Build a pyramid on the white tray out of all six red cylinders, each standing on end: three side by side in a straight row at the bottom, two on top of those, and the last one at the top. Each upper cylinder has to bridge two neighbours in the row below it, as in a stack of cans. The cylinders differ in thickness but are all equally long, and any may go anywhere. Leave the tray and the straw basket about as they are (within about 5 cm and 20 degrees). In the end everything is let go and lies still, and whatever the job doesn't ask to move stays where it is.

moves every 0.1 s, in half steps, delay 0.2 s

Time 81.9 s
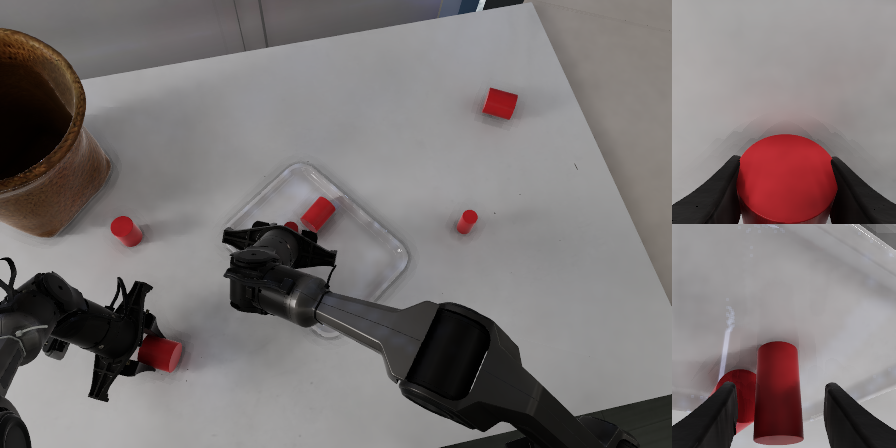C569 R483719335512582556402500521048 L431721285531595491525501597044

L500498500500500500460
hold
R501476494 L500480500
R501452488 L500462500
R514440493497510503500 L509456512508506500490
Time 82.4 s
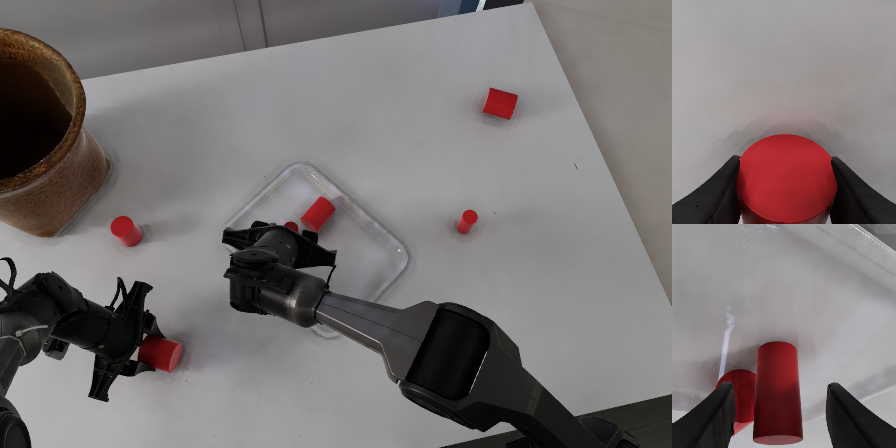C569 R483719335512582556402500521049 L431721285531595491525501597044

R523438499495522511500 L516454528518512502490
R536456506494532519505 L526466541526516504490
R548474513491540522505 L532474548530520505490
R555486519491544522500 L536480556536522506490
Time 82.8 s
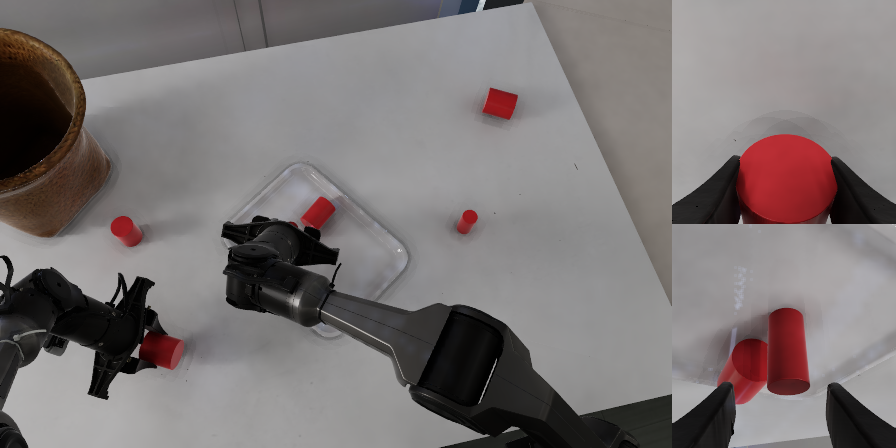C569 R485711334513582555403498526050 L433716286531595493528498596044

R558492517491546522500 L538480560538520505490
R556496515491546522500 L539480560538520505490
R555496513493546523500 L540482556538520505490
R553496510493546523500 L543480553538520505490
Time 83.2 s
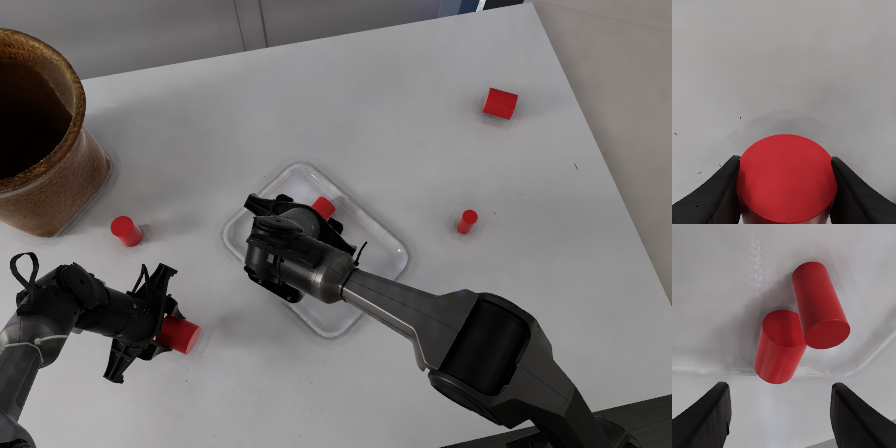C569 R494709338516586548414488550053 L440714294529596506542482589044

R551496510493546523500 L544480551537520507490
R549496509495546523500 L542480549536520506490
R547496509495546523500 L543480547536518506490
R547496509495546523500 L543480545535518508490
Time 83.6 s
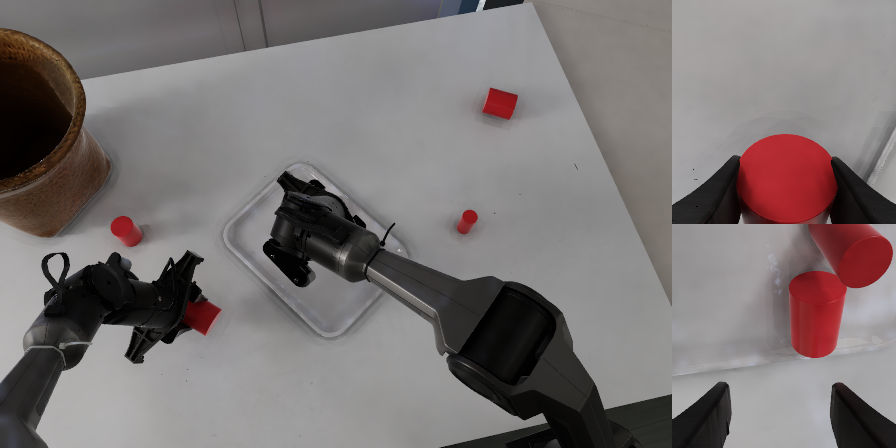C569 R503709340518589542428483568053 L447713300528594517552470580044

R545496508495546523500 L543478543537518509490
R546498506495546521500 L543476543537518509490
R544498506495546521500 L542474540537518510490
R542498506497546522500 L542472540539516511490
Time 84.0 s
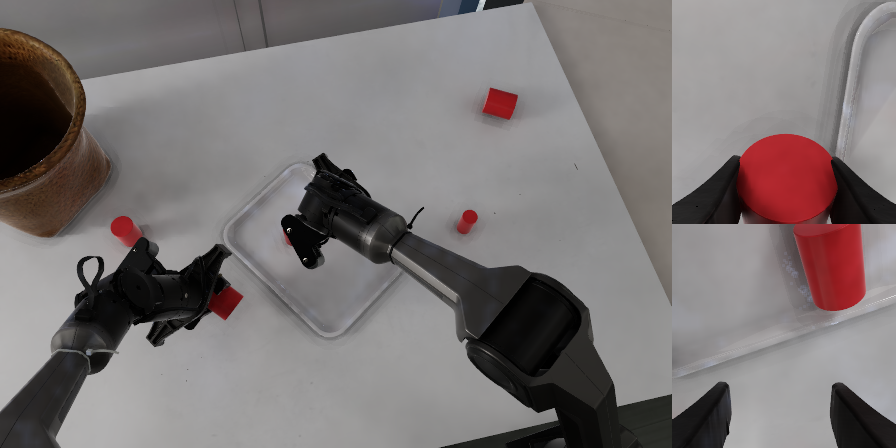C569 R512709341520592535450479584053 L455712306528591530562459567044

R542498506497546524500 L542472539539516511490
R540498503497546524500 L541470536538514513490
R540496503497546522500 L539468534538514513490
R538496503497548522500 L538468531538514515490
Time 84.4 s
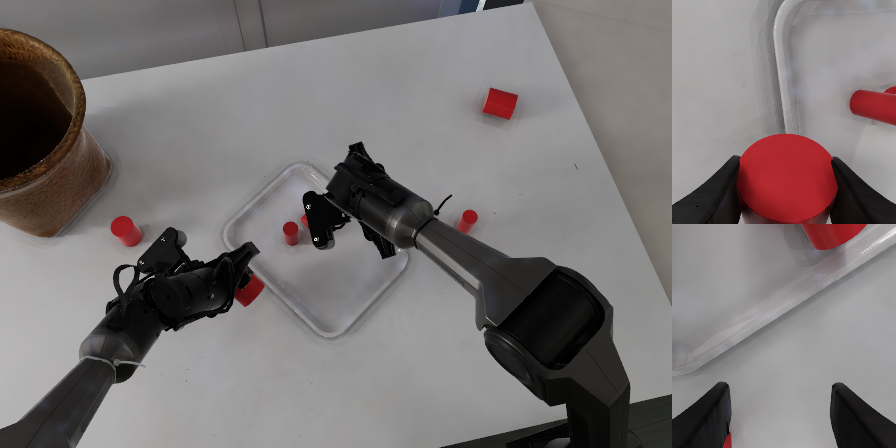C569 R521709342519594528474477594053 L463710312527586543571452552044

R536496502499548522500 L536468531538512515490
R537498500499548522500 L534466528537510517490
R537498500499548520500 L533468526537510519490
R535498500499548520500 L531470524537510519490
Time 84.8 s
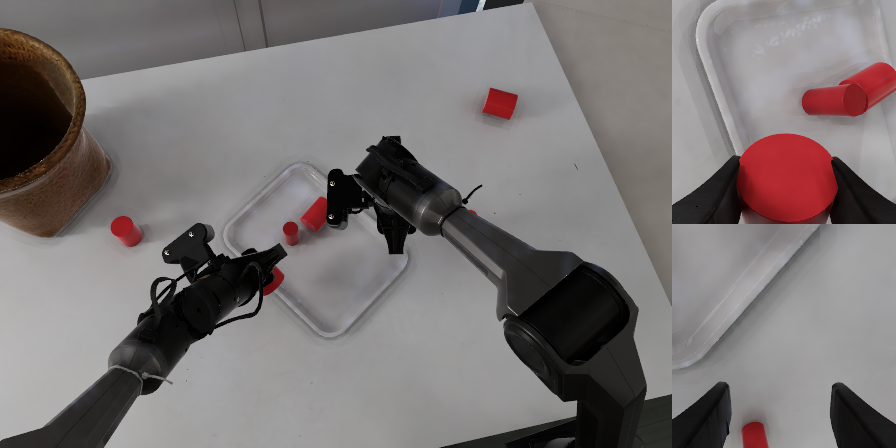C569 R528709341517596523501477597053 L471707315525579556578450536044

R535496500499548520500 L530470521536508521490
R533496499499548520500 L527474518536508523490
R533498499499548520500 L523478516533508524490
R533498499499548520500 L518480512533504526490
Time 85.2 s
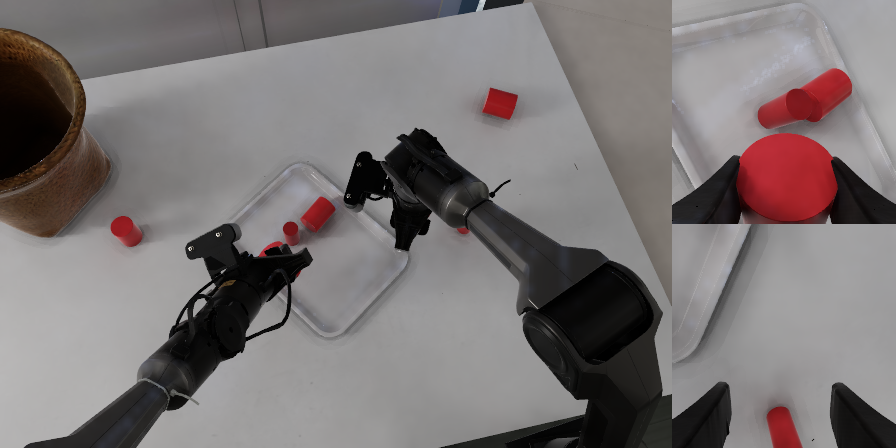C569 R536710340515597518528479594053 L478703318522570568585452521044

R533498499499548520500 L516482512533504526490
R531498499499548520500 L512484509531502528490
R530496497499548520500 L513484507531500528490
R530498497500548518500 L511486507531500528490
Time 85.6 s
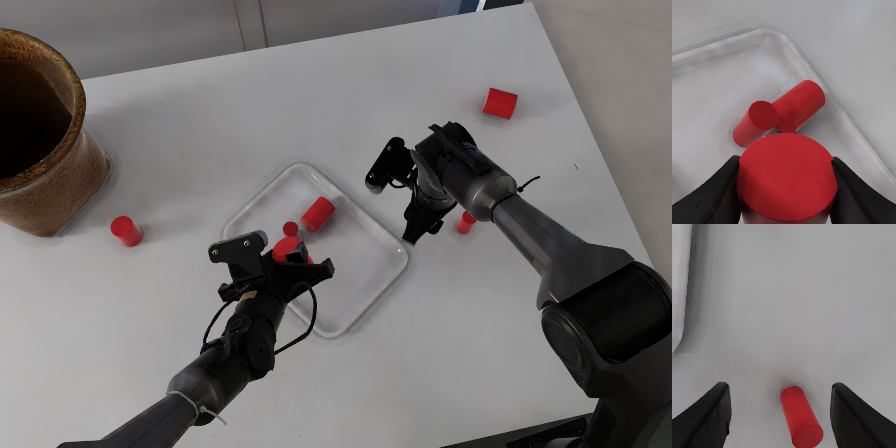C569 R542710339511598513552483583053 L483701319517561578592462510044

R529498498500548518500 L507488506530498530490
R529498498500548518500 L505492505530498530490
R529498498500548518500 L503496505530498531490
R528500496502548519500 L502508509530498530490
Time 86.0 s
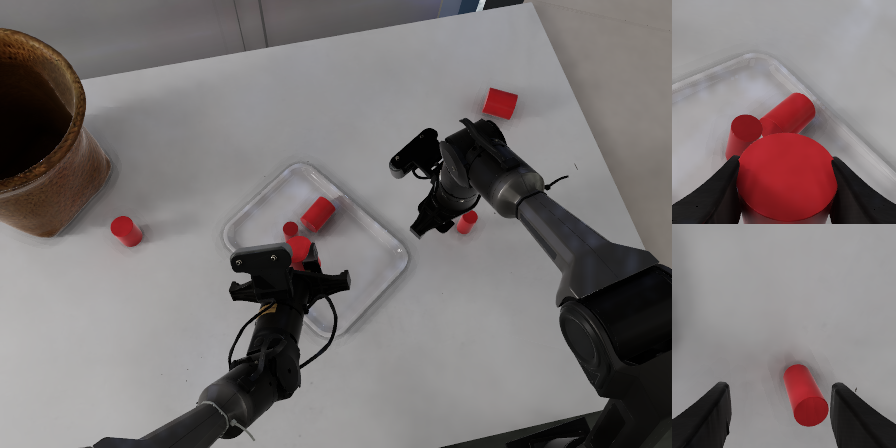C569 R548711338507599510573488567053 L486700318510551586597476503044

R528500496502548519500 L501518513530496530490
R519502498501540515500 L498522516524496522490
R512502501502530511500 L502516519517498514490
R505502503502522509500 L506506520513500505490
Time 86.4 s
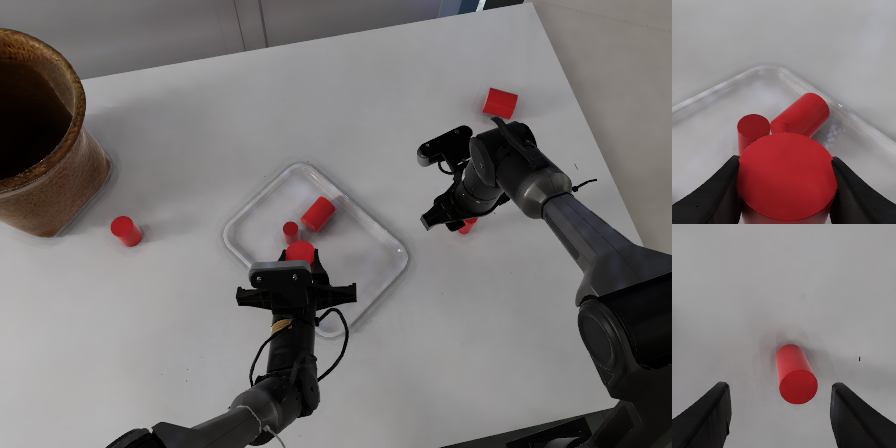C569 R554712336502600507589495544053 L487707318501540591600494502044

R503502503502518509500 L506500520512502503490
R503500503502514509500 L506498518512502501490
R503500503503512507500 L504496517510500500490
R502500502503512507500 L504496517510500500490
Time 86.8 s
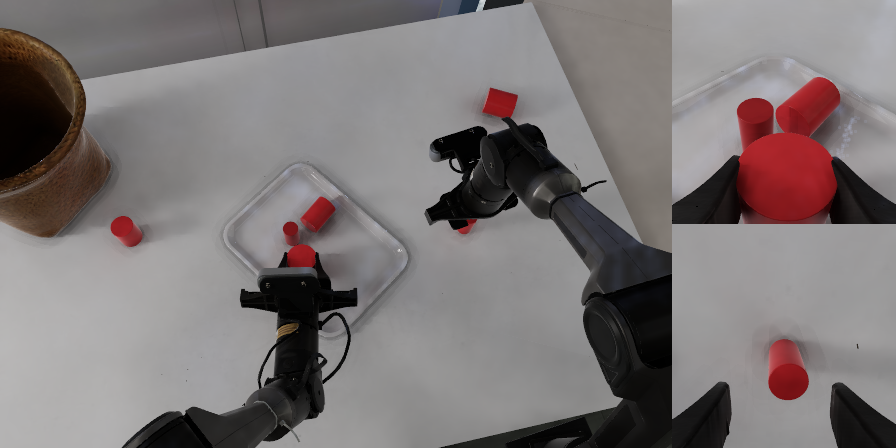C569 R555713336501600507593497537053 L487711319500539592600498501044

R502498502503512507500 L504494517510500500490
R502498502503512507500 L502494517511500498490
R501496504503510507500 L502488517511500498490
R499496506503506505500 L503482515511500498490
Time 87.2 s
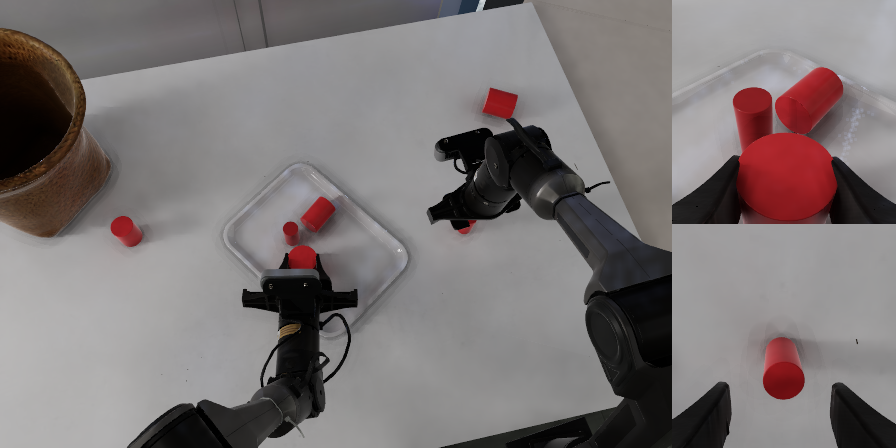C569 R556714335500600506594498533053 L487714319499538592600500501044

R497496505503506505500 L503482515509500498490
R497496503503504505500 L501482513509498498490
R497496503503504505500 L501482513509498498490
R497496503 L501482513509500498490
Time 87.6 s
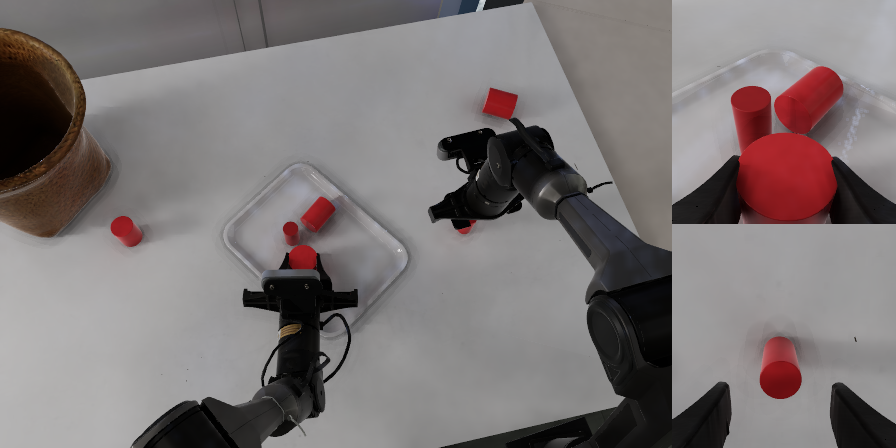C569 R556714335499600507595499531053 L487714320499537593600500501044

R498496502 L502484511507500497490
L501490506
L501494504
hold
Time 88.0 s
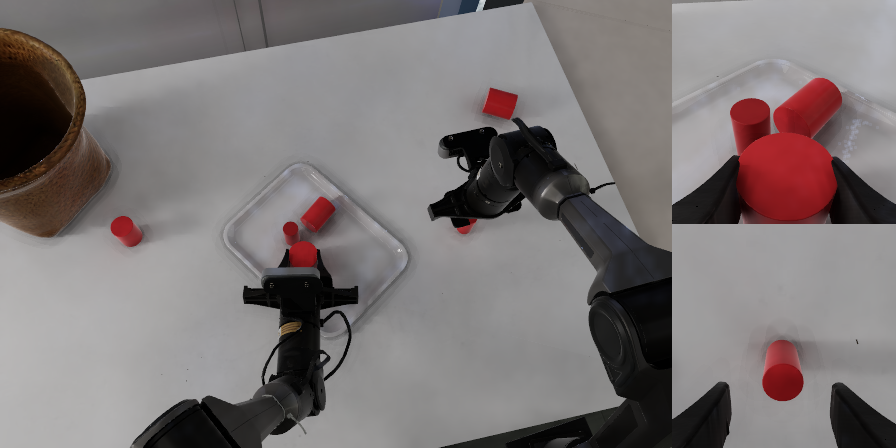C569 R555713336497600508596500530053 L488713321499534594600500501044

hold
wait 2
R500516502 L497504505
R501526504 L495508511
R501532504 L495510513502498498490
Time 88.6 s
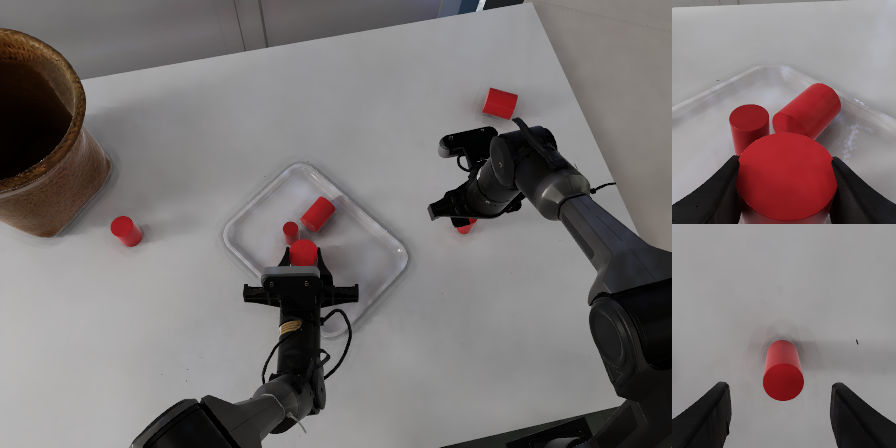C569 R555713336497600508596500529053 L488712321500534594600499501044

R502534502 L496508509
R502532500 L499506506
R500528500 L499504504
R500526500 L500504502
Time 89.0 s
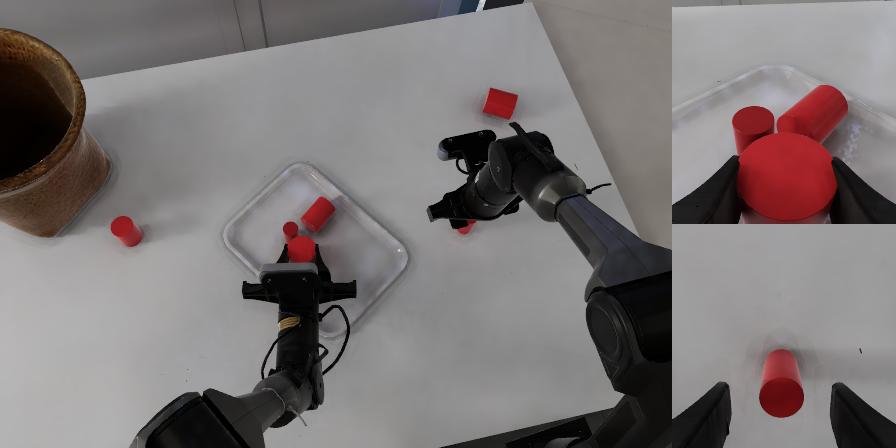C569 R556717336497600509596500529053 L487713323499533594600498502044

R500526500 L500504502
R500528500
R500522498
R500516498
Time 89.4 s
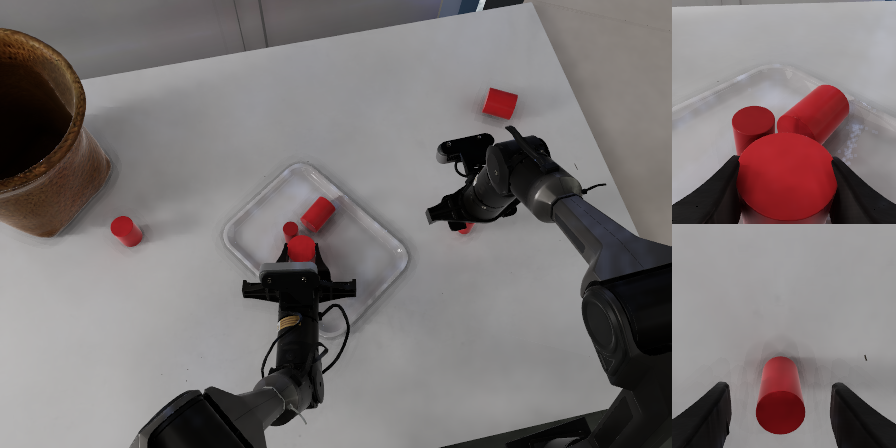C569 R556720337497600509596500529053 L487714324499533595600498502044

R500510498
R500510498
R500510498
R500510498
R500508498
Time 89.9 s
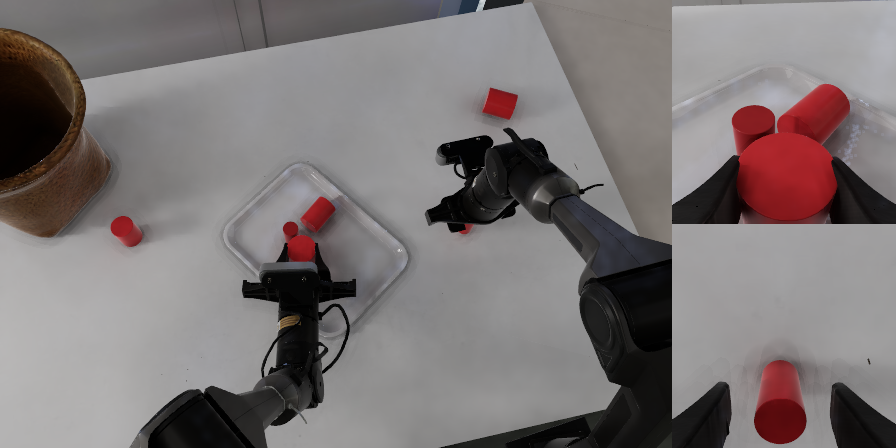C569 R556721337497600509596500529053 L487714324499533595600498502044

hold
hold
hold
hold
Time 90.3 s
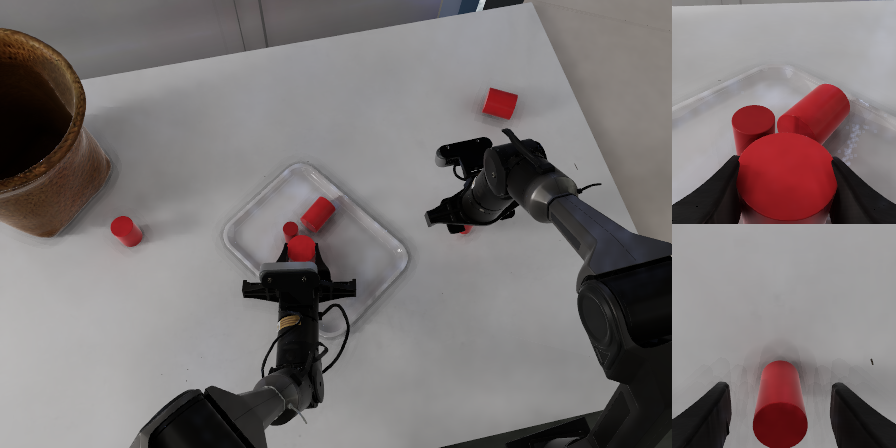C569 R556722336497600508596500529053 L487714324499533595600498502044

R500500500500500500460 L500500500500500500528
R500500500500500500460 L500500500500500500528
R500500500500500500462 L500500500500500500523
R500500500500500500477
R500500500500500500478
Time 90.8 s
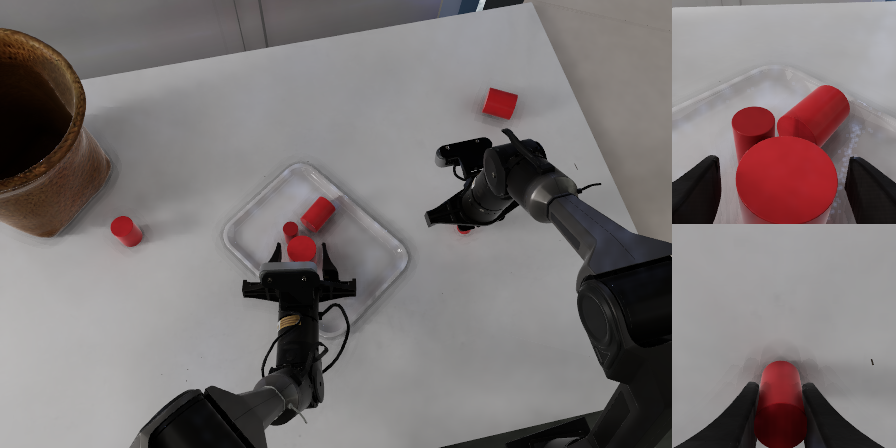C569 R556722336497600508596500529023 L487714324499532595600498502068

R500500500500500500478
hold
L499478487
L500456475
L510436465495504493494
L517428461491508486494
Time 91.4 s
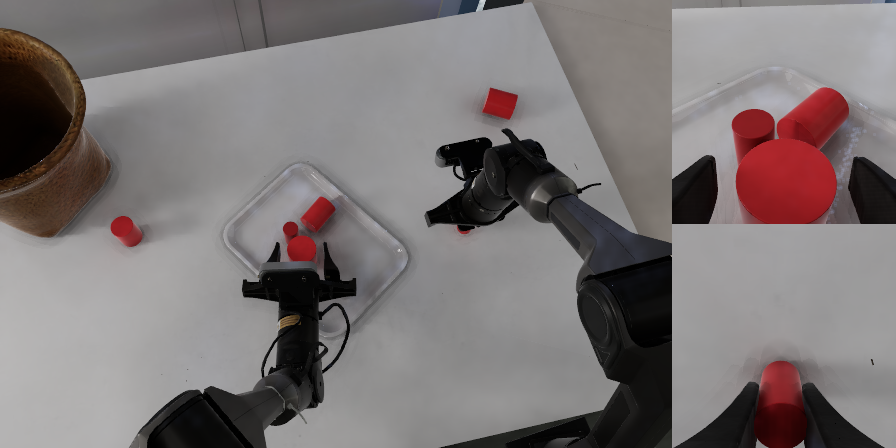C569 R556722336497600508596500529023 L487712324499532595600498502070

L518450465491508488500
L528466476486512482500
L539476484481516475500
L548480488475520467500
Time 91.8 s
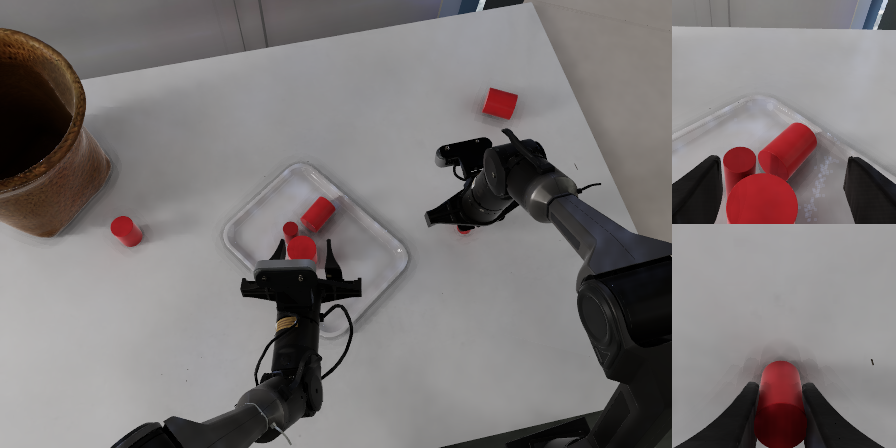C569 R556722336497600508596500529023 L489700320505532595599490498065

L553478494473522465500
R500486500 L551478500473522465500
R500472500 L549478501471522467500
R492458498 L537484500466518470500
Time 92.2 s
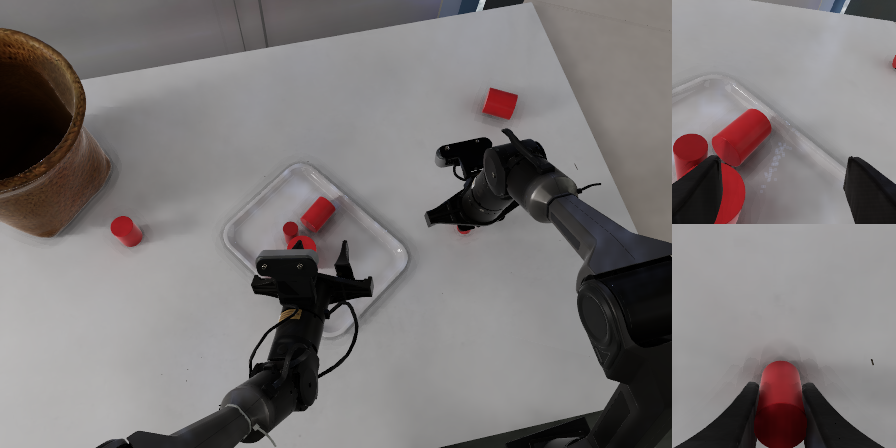C569 R556722336497600508596500529023 L496698320520542588596473492065

R484444498 L527488500461516475500
R460444495502498500490 L502496502457510482500
R440450492502496500490 L483502504455504490500
R427460487502494500490 L454510506455494498500
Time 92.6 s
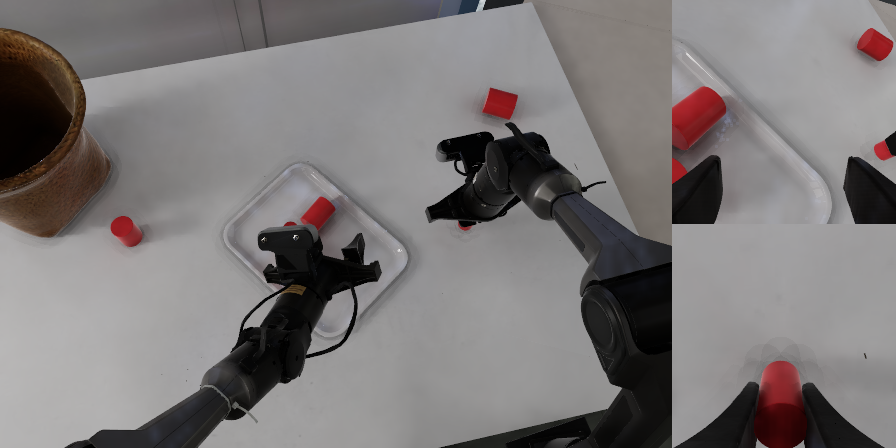C569 R554716337497600508596501529023 L500697322536555575588453492065

R422466484502492500490 L435514506456488504500
R426470481500494500490 L423514507463482510500
R431474480500494498490 L416512507466478513500
R448480484 L433508505476482513500
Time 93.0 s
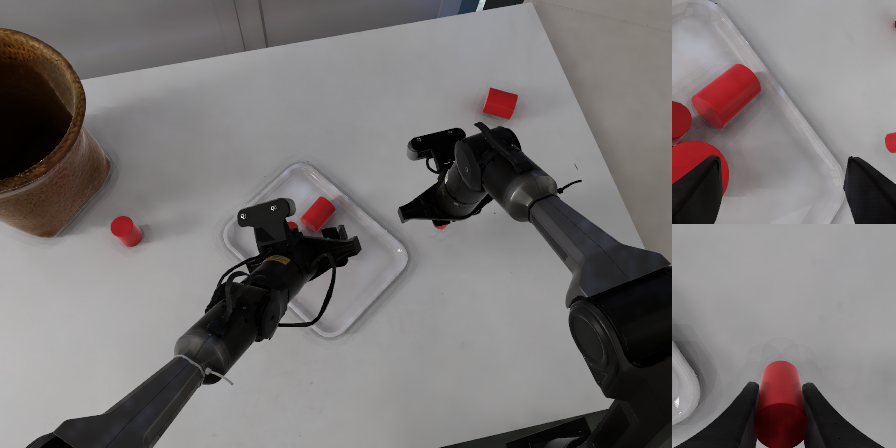C569 R543713335496600508594501533023 L493699324533570563588453507065

R453484483500496498490 L431508505480480514500
R451488481500494498490 L425510505480478514500
R457490484 L427510506483478512500
R453492481501494496490 L421512504482476514500
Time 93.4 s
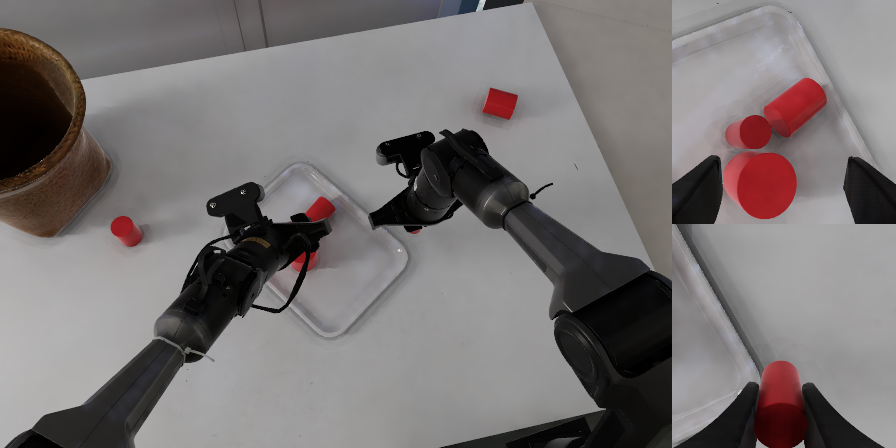C569 R533710332495600508593502535023 L481699326521580557589460523065

R450492478501494496490 L417512503484474517500
R455492479 L425512503484474515500
R454494477500496498490 L421510502486474515500
R452494477500496498490 L415508503488472516500
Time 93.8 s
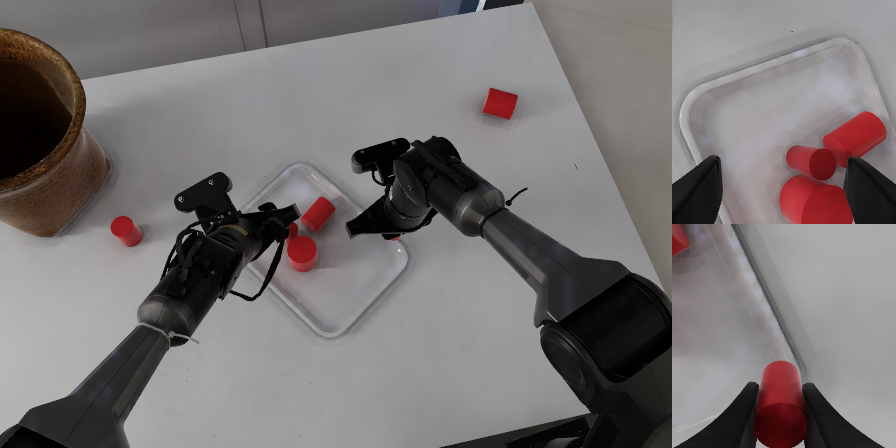C569 R524709329494600508592502538023 L468700328507585552587469538065

R456494478 L422506500488474516500
R454496475501496496490 L418504500490472516500
R453498473501494496490 L414504499492470519500
R458498476501494496490 L422504499492472517500
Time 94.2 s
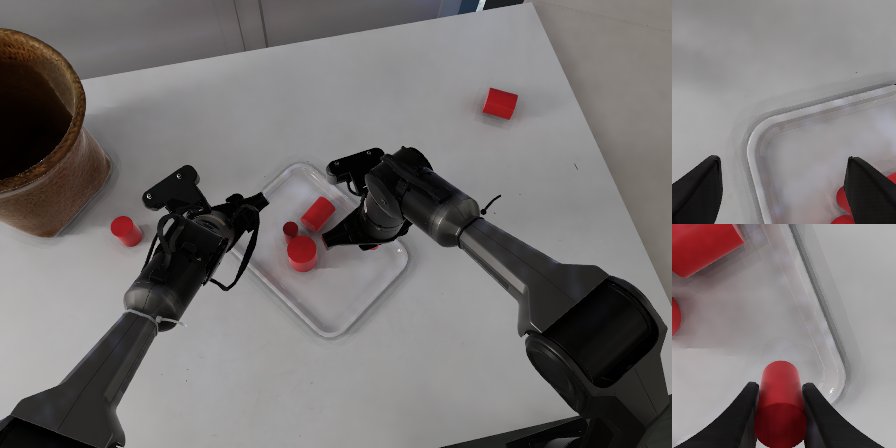C569 R516709325494600508591503540023 L456700329493587548583478552065

R457500474501494496490 L418502498492472517500
R453500471 L414502499494470517500
R459500474503496497490 L423500497494472515500
R457506474502496498490 L419502496496470518500
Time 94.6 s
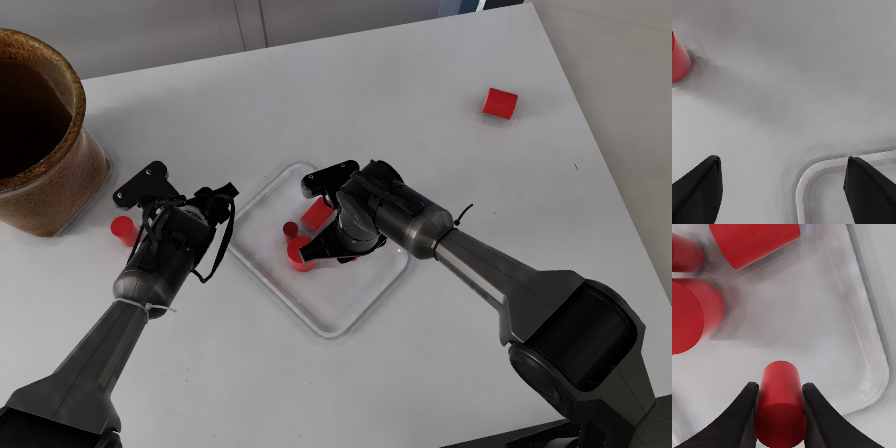C569 R508710320494600507590502543023 L444700330478587544575486565065

R459508474502496498490 L419504496496470518500
R460510476 L421506494496472518500
R475504486 L446504494497482512500
R481506494502498498490 L458510494496486509500
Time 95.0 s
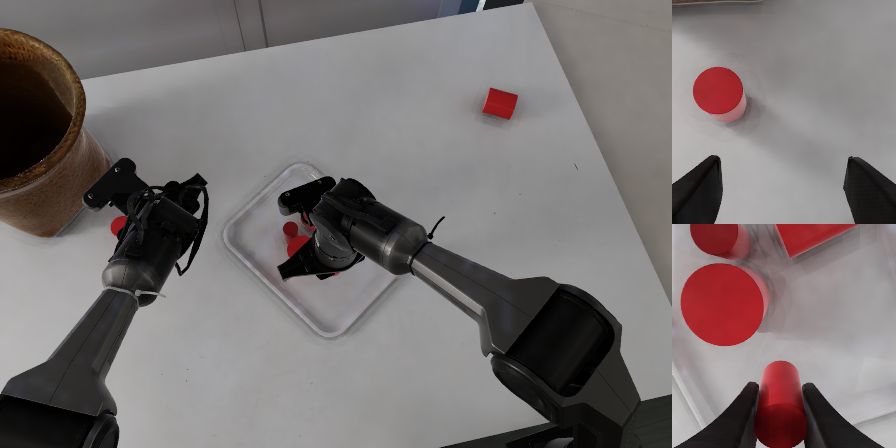C569 R501712315495600506589502545023 L432700331465585539565492576065

R484508500 L464516496496488507500
R483510502 L464520496496488507500
R485508503 L466518494496490507500
R485506501 L473514494496490507500
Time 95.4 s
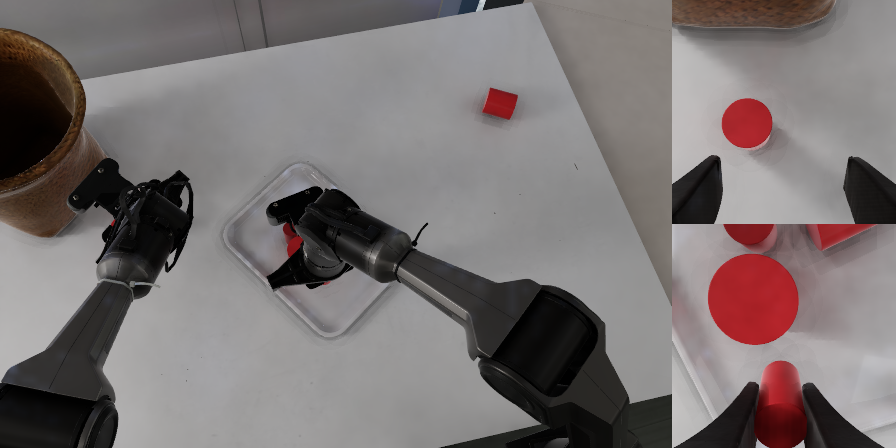C569 R499714313495600505589502546023 L426702332458583536559494580065

R487504501504498499490 L477512495499492506500
R487502501 L479510495499492506500
R487502503 L479510495497494505500
R487502503 L479512493497494505500
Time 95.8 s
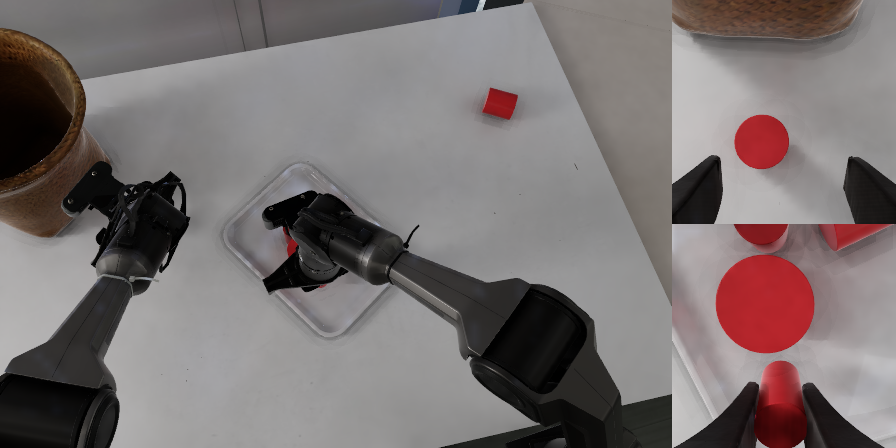C569 R497717312496600505589501546023 L422704332455582535556496583065

R489500504 L483508494497494505500
R493496503 L489504495497496503500
R495494505 L493502494
R495494505 L493500494
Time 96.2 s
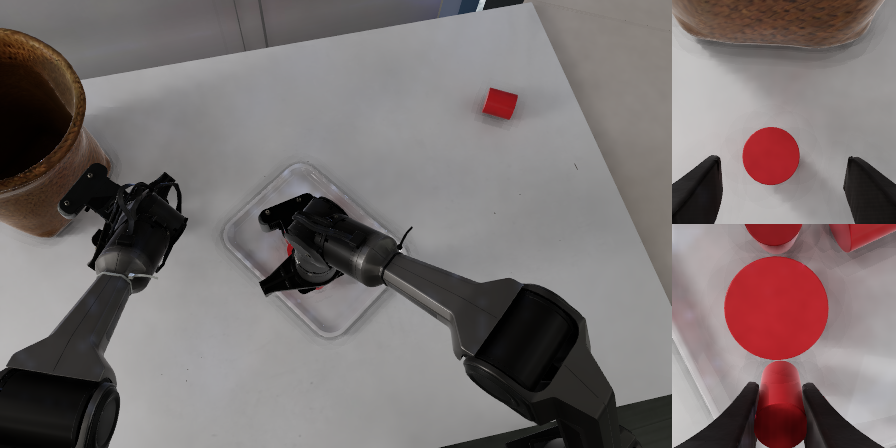C569 R496718312496600505589501546023 L420706332453581534554497584065

R497494505 L493500494
R495494505 L493500494
R497494503 L495502493
R498496502 L497502493
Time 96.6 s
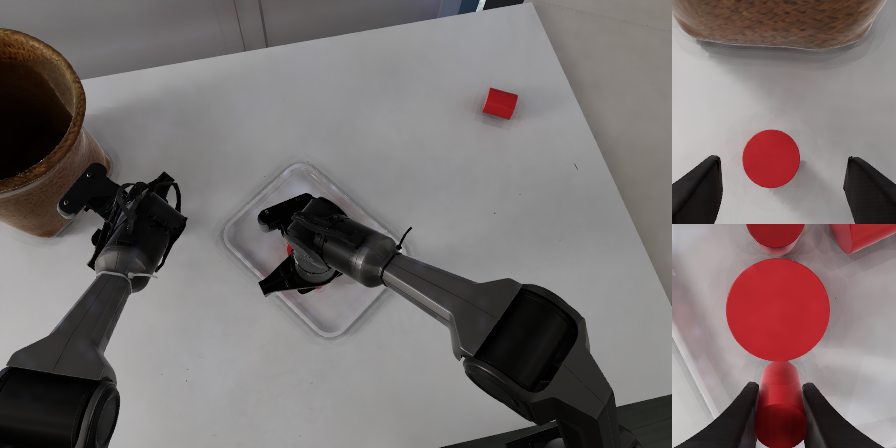C569 R496718312496600506589501546023 L420706332452581533554497584065

L499500496
hold
hold
hold
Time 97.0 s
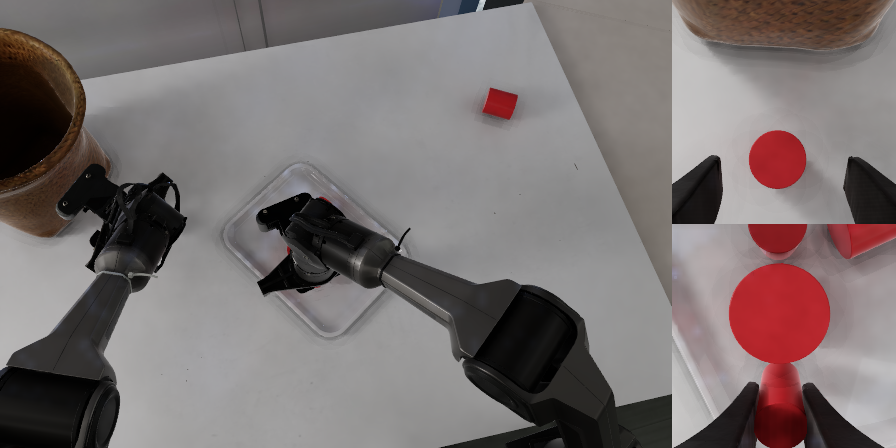C569 R495718313496600507588500547023 L419706331452581532553498585065

hold
R499504504 L496516501
R496508507 L489528504
R496510509 L489534504
R499510506 L491526502
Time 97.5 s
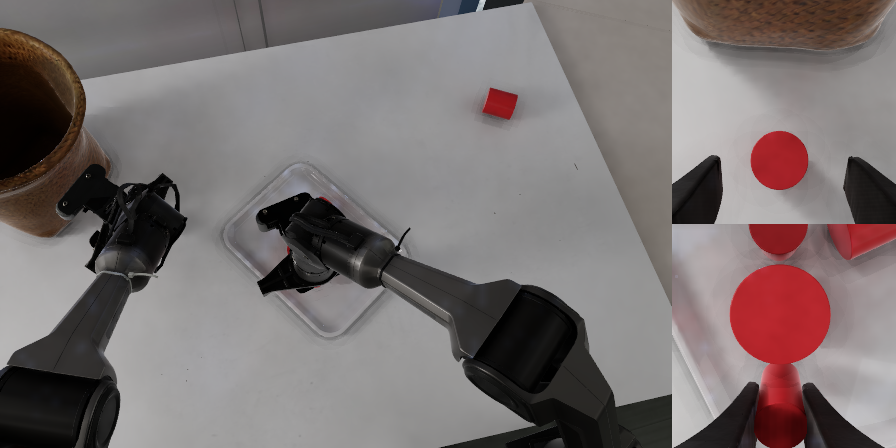C569 R495717313496600507588500547023 L419706331451581532553499585065

R501510504 L494524501
R501510504 L496524499
R501510504 L496526499
R501512504 L496526499
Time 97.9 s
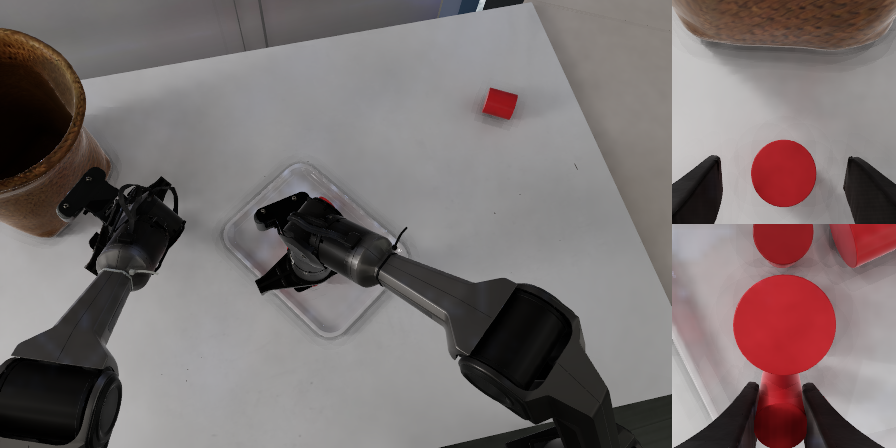C569 R494718314496600507588500547023 L417710332451581532553499585065

R501510504 L496520499
R501508504 L497520497
R503508505 L497522497
R503508505 L498520498
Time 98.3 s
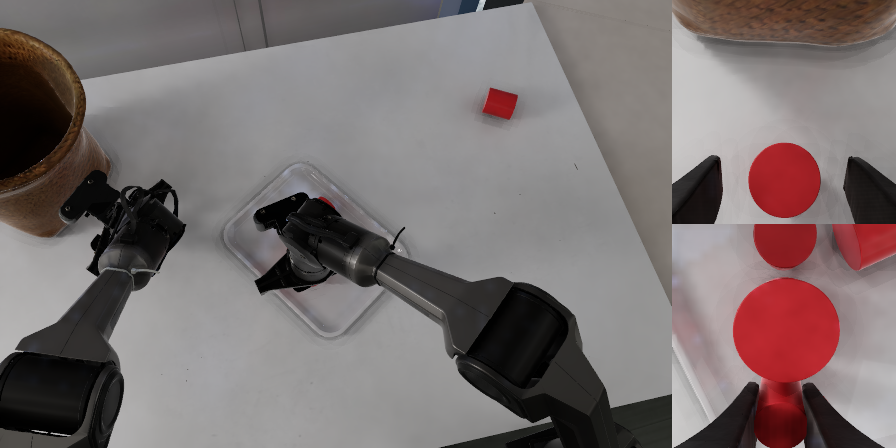C569 R494719314496600507588500547023 L417713332451581532553499585065

R503508505 L499516496
R503506503 L501510496
R503504503 L501508496
R503504503 L499506496
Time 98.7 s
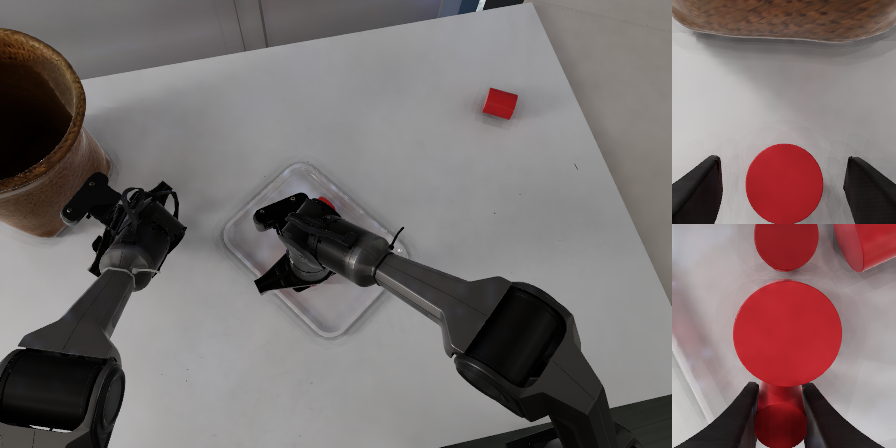C569 R494720314496600507588500547023 L416714332451581532553499585065

R503504503 L499508496
R503504503 L500506498
R503504503
hold
hold
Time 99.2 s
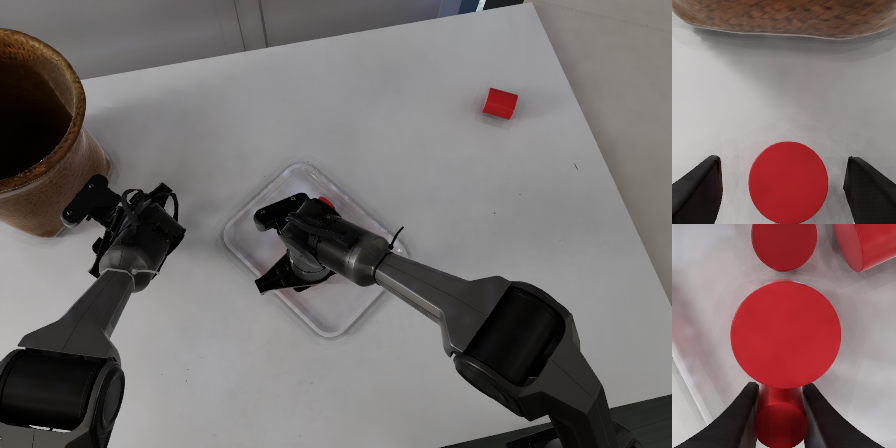C569 R494720314496600507588500547023 L416715332451581532553498585065

hold
hold
R500500500498498500527 L500500500500498502460
R500500500498498500527 L500500500500498502460
R500500500498500500521 L500500500500500500460
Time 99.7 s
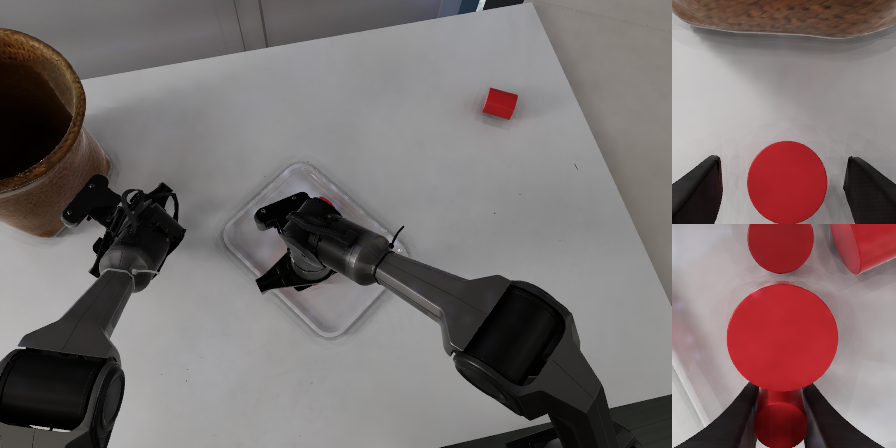C569 R494721315496600507588500547029 L416715332451581532553498585050

L500496500500500500467
R501498496 L500498500500500502467
L500498500500500502467
hold
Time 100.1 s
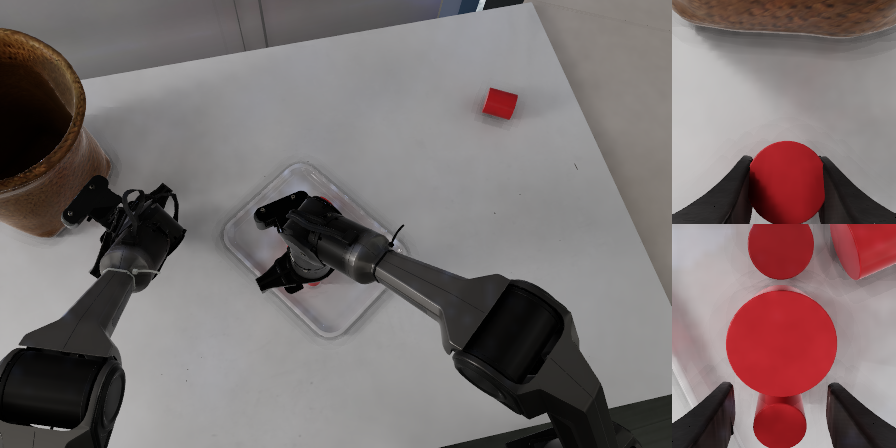C569 R494721315496600507588500548049 L416716332451581532553498585034

R500474498 L500490500
R501448496 L502482500
R507438514499512504500 L502472500
R513438532498526508500 L503462503
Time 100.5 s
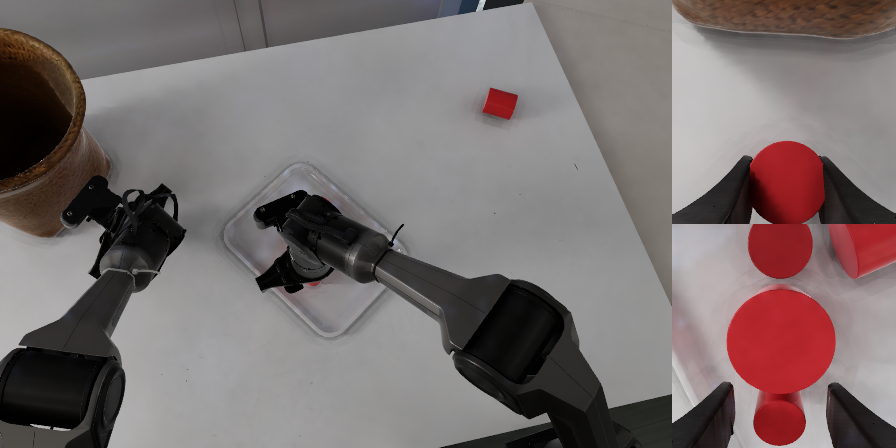C569 R494719315497600507588500548049 L416716331450581531552499585034

R519454550497538512525 L514452509
R525468559495544511525 L522450511505504497490
R527478562495546511512 L536452514505506497490
R529486562495546511500 L546458515505508497490
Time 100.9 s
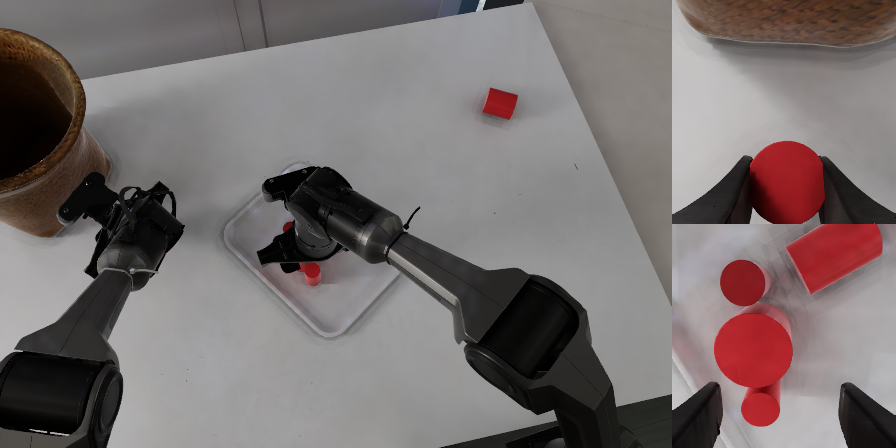C569 R497710322493600507595505532073 L416711331450581530552501585034

R531494561493548511500 L554462515505510497490
R532496559493548511500 L556464515504510499490
R534496559493548513500 L558466513502512498490
R535496561493546513500 L559468512503512497490
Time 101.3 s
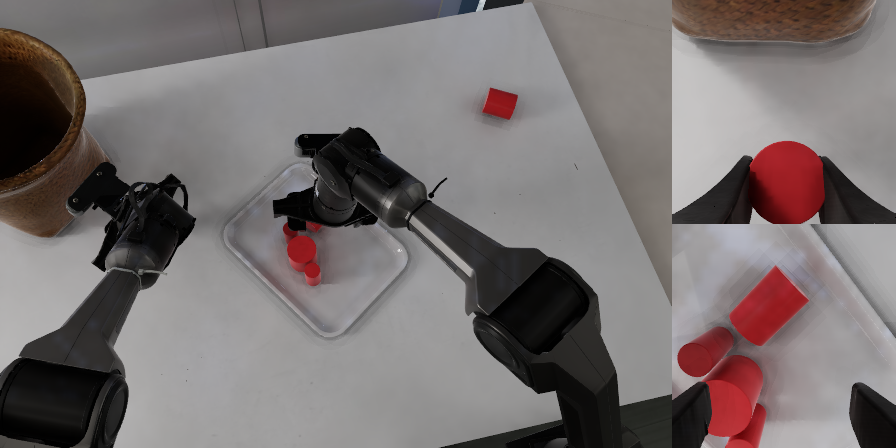C569 R500709331489599507599510509074 L422708333451581533556500583034

R539496562495546513500 L561470512503512497490
R541496563495546513500 L561470510505510497490
R543496561495546513500 L561470510505510497490
R543498561495546513500 L560472508503510497490
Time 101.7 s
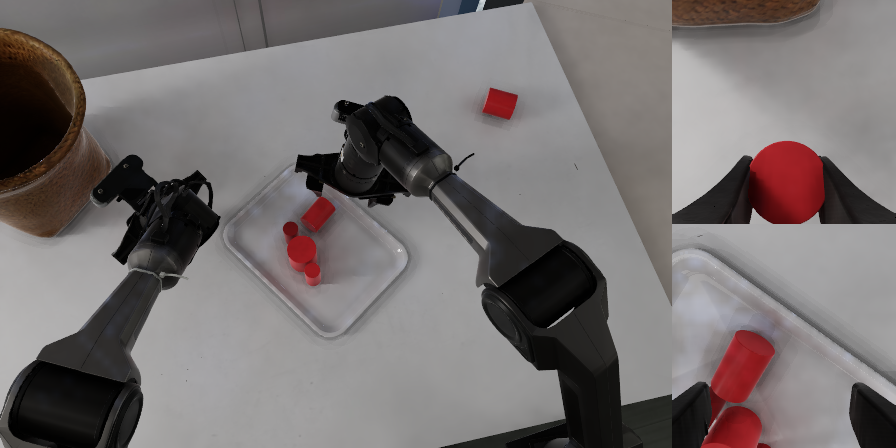C569 R506708342484598507597517482074 L431705334453581536562501579034

R546498560495546513500 L560472506503510497490
R548498558494546515500 L561474504503512497490
R553496557494546515500 L563476502503512497490
R554496558494546515500 L563476502503512497490
